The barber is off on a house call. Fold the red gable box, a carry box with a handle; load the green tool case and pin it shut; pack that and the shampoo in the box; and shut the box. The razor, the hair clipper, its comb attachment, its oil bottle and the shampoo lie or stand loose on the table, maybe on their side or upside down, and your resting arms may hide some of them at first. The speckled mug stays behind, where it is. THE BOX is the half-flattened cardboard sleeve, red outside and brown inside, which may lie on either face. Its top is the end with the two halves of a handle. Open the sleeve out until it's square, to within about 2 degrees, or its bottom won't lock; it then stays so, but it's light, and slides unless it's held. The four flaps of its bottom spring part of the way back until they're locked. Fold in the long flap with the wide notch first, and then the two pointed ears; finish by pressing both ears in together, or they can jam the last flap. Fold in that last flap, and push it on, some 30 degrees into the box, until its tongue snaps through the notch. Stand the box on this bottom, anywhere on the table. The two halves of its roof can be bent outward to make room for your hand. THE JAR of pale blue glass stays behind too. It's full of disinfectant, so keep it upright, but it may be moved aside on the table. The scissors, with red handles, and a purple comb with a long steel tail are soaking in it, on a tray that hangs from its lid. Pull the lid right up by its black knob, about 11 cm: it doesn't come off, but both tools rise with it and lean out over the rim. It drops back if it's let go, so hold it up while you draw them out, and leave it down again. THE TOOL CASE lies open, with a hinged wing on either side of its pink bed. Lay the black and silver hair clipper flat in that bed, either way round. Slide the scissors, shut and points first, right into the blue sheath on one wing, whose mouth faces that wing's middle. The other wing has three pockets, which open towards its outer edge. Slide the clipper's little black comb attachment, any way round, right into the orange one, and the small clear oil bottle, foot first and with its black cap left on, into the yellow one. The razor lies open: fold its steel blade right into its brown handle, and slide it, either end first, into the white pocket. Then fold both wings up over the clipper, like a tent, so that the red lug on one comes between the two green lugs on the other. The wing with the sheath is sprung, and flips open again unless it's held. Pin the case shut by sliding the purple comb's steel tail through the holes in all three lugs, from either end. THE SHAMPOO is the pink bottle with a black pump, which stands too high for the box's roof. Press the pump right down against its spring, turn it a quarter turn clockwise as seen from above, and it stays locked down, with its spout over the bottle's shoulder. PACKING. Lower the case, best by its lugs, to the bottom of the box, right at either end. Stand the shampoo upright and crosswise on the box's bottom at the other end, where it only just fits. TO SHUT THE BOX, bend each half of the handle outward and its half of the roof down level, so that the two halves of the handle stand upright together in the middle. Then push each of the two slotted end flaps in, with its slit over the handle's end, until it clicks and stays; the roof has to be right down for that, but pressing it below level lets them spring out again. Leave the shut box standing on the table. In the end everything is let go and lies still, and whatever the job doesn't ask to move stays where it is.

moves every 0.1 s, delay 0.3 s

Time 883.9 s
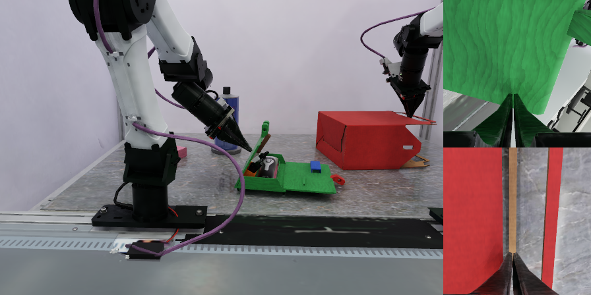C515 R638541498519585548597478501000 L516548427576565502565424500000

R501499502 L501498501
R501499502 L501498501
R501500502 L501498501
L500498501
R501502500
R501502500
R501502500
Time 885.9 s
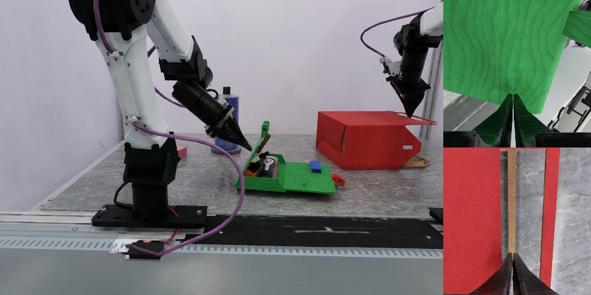C515 R638539498519585549598478501000 L515546428576565503565424500000

R496481460504503518500 L471485495502502502500
R493486458505503521500 L469495498507503505500
R490492460505502524500 L467505500511505507500
R488499465503501521500 L472507501510504507500
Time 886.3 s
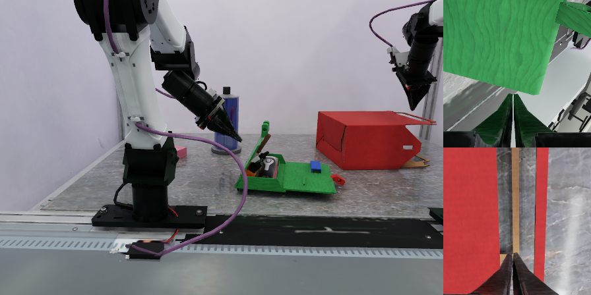C515 R638533494512585551599487499000 L509542431575565507565424499000

R489497466505502523540 L468509508514503509540
R487493469507502524540 L465512511516504511540
R486495473506501521532 L470512509513504510537
R488493473507501522500 L465512513515503512506
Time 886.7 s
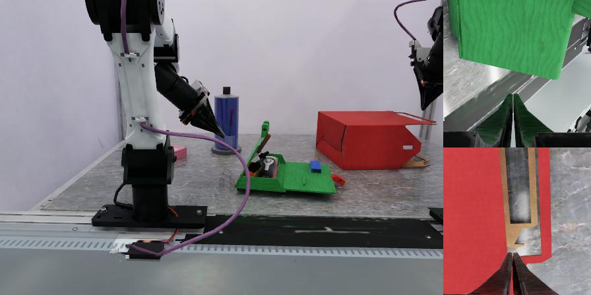C515 R639531482499584555600505493008 L499541434573567514568427491007

R487493475508501524500 L464513514517504513500
R487497477506500521500 L469512511513503511500
R488497476507501523500 L465514515515502512500
R486496479508500524500 L464515518517503513500
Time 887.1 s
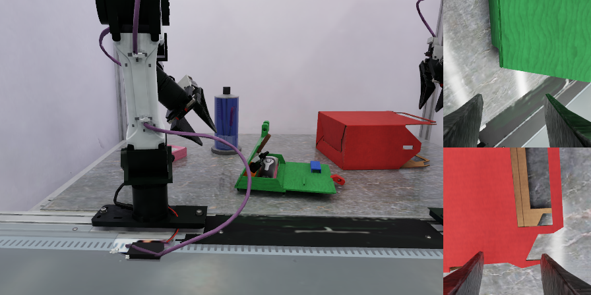C515 R638530475486579560597524491040 L490543438568569524573435479043

R486497481507499521500 L469514516515503511500
R488497482508500523500 L464515518516502512500
R486497484509499525500 L463517518517503512500
R486498485508499522500 L469517514513502510500
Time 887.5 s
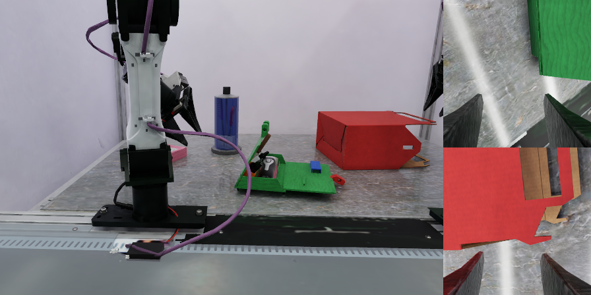C515 R638532468476573564590541487040 L480544443562569536578446469043

R487498487508500523500 L467518515515502510500
R486497489509499524500 L467519516516503510500
R487496490509499521500 L474518512513503508500
R489498491509500523500 L471518514514503508500
